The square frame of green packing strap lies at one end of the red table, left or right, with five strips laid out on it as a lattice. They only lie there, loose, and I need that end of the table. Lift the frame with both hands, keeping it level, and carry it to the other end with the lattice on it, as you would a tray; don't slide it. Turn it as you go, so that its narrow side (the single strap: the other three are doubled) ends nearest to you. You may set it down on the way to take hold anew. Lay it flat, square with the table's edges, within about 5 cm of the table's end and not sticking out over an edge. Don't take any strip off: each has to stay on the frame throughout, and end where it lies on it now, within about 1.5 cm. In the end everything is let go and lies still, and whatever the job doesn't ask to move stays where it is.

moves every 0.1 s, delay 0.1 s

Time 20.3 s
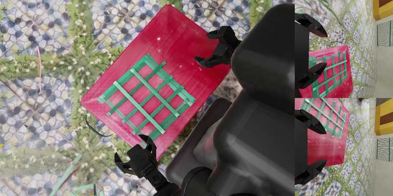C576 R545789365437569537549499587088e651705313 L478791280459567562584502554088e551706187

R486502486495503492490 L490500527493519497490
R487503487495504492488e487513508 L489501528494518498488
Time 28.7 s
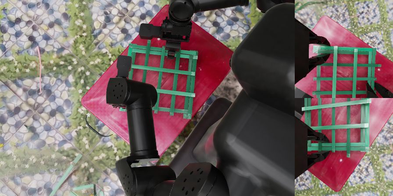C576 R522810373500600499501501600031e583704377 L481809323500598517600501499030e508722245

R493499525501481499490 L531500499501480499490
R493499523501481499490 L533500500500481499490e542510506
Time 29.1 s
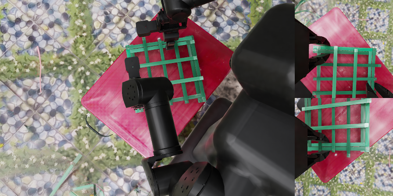C576 R519810382500600500473500596031e577696382 L494809323495598517597501526030e524725248

R493499519501480500490 L538501502501480499490
R490499516500480500490 L537499504501479500490
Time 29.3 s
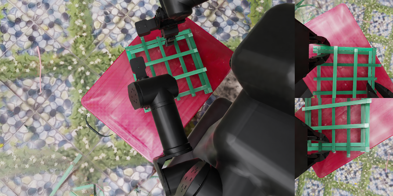C576 R518810384500600500463500593031e576694384 L498810323494598517594500534030e527725247

R491499516501480500490 L542498505500477500490
R492502513501481500490 L546501506499475499490
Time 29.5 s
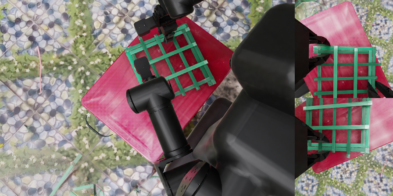C576 R516810388500600500450500587032e574691385 L503810325491598518590501543031e528726246

R493505510500481500490 L550503505499473498490e513502489
R496504505500488500490 L538503502498479498490e508501491
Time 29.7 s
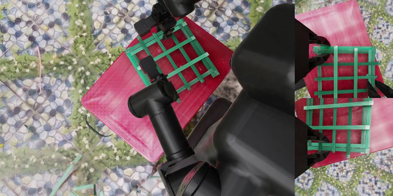C576 R514811390500600500439500579032e573690385 L511810326488598516582500557031e530726244

R497505502500490499490 L534506502498484498490
R494505503500488500490 L527507505499487500490
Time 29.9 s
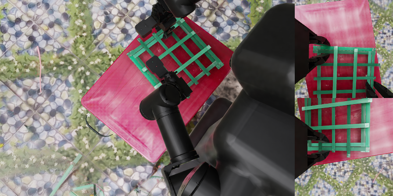C576 R514812391500600501434500575031e572690385 L517811327488598514575500566030e532726244

R496505503500489500490 L526507506500489500490
R497503502500493500490 L517505504500494499490
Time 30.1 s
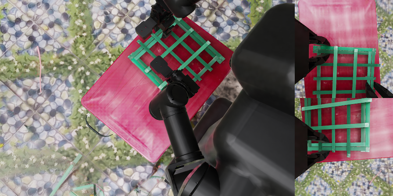C576 R514813392500600501428500569031e571690384 L522812328486598513569500572030e534726243

R497502501500494500490 L514504503500495499490
R495501501500494500490 L513503504500494500490e496500502
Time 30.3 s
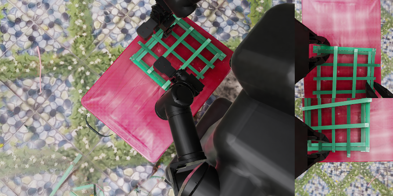C576 R513814392500600500424500565031e570690384 L525813329487598512565500576030e534726244

R496501502500495500490 L513503504500495500490
R496500501 L506502503
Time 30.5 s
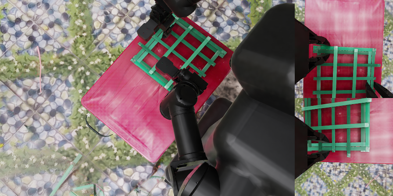C576 R513814392501600500422500563031e570690383 L527813329486598512563500578030e534726244

R497502501 L504504502
R497504500 L502506501e486499503
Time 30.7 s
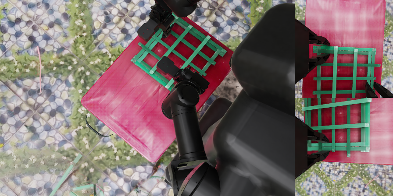C576 R513815392501600500422500562031e570691383 L527814330486598512562499578030e532726244

R497506500 L502507500e482499502
R497505499 L500506500
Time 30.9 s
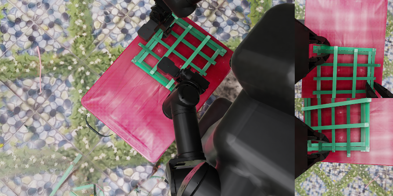C576 R513816392501600500422500563031e569692382 L527815330486598512562499578030e530726244

R497504499 L501506500
R497505499 L501506500
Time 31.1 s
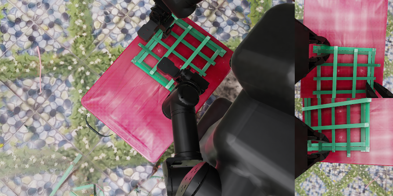C576 R514817392501600500422500563031e569692381 L527816330486598512562499578030e529726245

R496503499 L501504500e491499503
R497500499 L501502500e491499502
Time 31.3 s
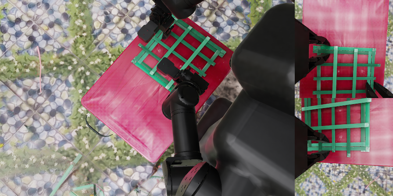C576 R513818392501600500422500562031e569693381 L527817330486598512562499578030e528726245

R497499499
R497499499
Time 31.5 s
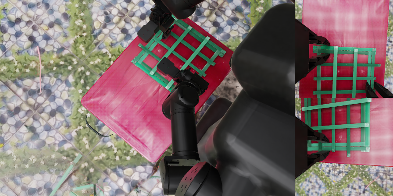C576 R513818392501600501422500562031e568693381 L527817330486598512562499578030e527726245

R497499499
R497499499
R497499499
R497500499
R498500499
R498500499
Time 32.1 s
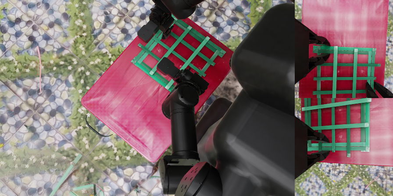C576 R513818392501600501422500563031e568693381 L527817330486598512563500578030e527726245

R498499499
R498499499
hold
R499500500500499500520 L501500500500500500519
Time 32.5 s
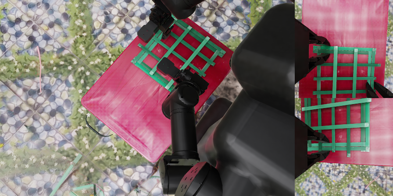C576 R513818392501600501422500563031e568693380 L527817330486598512563500578030e527726245

R499500500500499500520 L501500500500500500519
R501500501500500500515 L500500500500500500516
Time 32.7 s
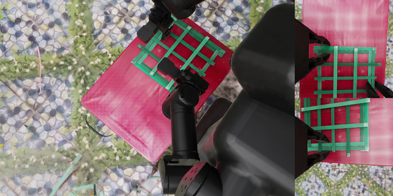C576 R512818391500600500421500562043e568693380 L528817330486598512563500578042e527726245

R503500503500500500506 L499500500500500500507
R503500503
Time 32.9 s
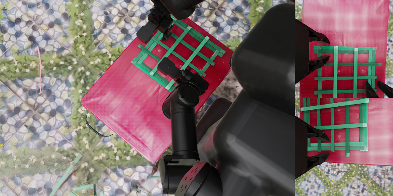C576 R512818392500600500422500562048e568693381 L528817330486598512563500578048e527726245

R501500501
R501501501
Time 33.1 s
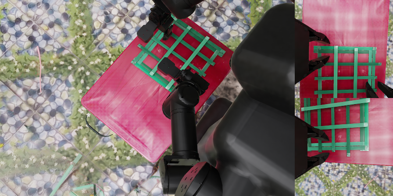C576 R512818392500600500422500562049e568693381 L528817330486598512563500578048e527726245

hold
R502494500 L499493500
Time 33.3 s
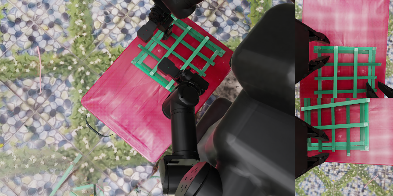C576 R512818393499600500422500562049e569692381 L528817330486598512563500578048e527726245

R501487499 L500486500
R502473504500500500509 L497473497500500500508
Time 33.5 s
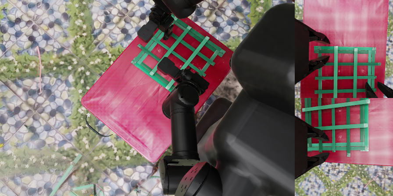C576 R513815392500600500422500562049e570691383 L528815330486598511563500578048e527726244

R505464507500500500509 L495465493500500500508
R508464512500500500524 L490465490501499500524e484500481
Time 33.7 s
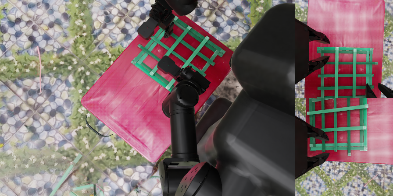C576 R514808394500600500422500562055e572686387 L527808328486598511563500578053e526726241

R509468513500500500520 L489468487501500500520e481499480
R507482509500500500514 L490481492500501501514
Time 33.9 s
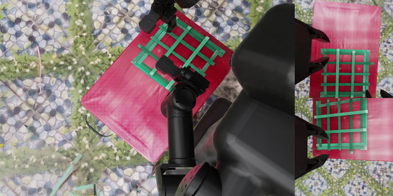C576 R516801397500600501422500562071e576681392 L524801324487599511563500578070e523726237

R502494503500500500506 L497492500501500501506
R501501498
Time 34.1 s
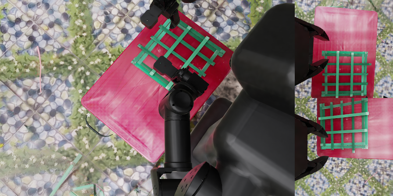C576 R516800398500600501422500562074e577680392 L524800325486598511562500578073e522726236

hold
hold
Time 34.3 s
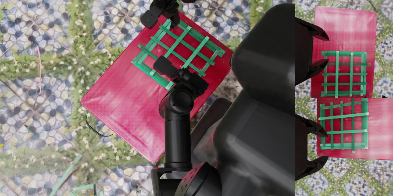C576 R516800397500600501422500562074e577680392 L524800325486598511562500578073e522726236

hold
hold
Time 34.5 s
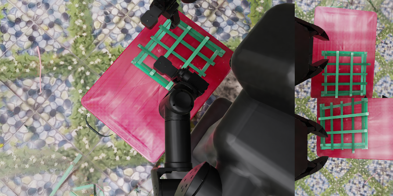C576 R516800397500600501422500562074e577680392 L524800325486598511562500578073e522726236

hold
hold
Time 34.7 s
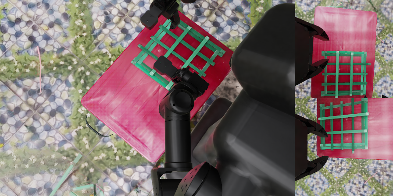C576 R516800397500600500422500562074e577680392 L524800325486598511562500578073e522726236

hold
hold
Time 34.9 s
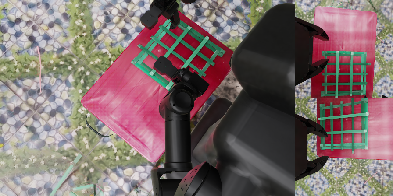C576 R516800397500600500422500562074e577680392 L524800325486598511562500578073e522726236

hold
hold
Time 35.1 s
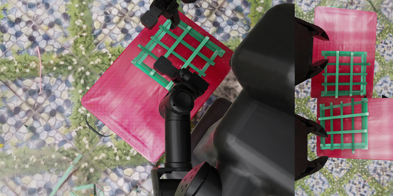C576 R516800397500600500422500562074e577680392 L524800325486598511562500578073e522726236

hold
hold
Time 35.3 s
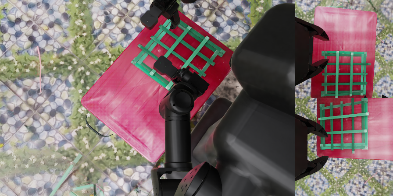C576 R516800397500600500422500562074e577680392 L524800325486598511562500578073e522726236

hold
hold
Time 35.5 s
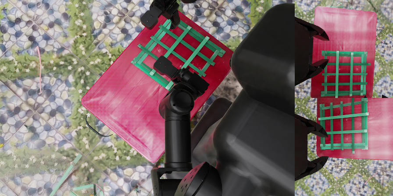C576 R516800397500600500422500562074e577680392 L524800325486598511562500578073e522726236

done
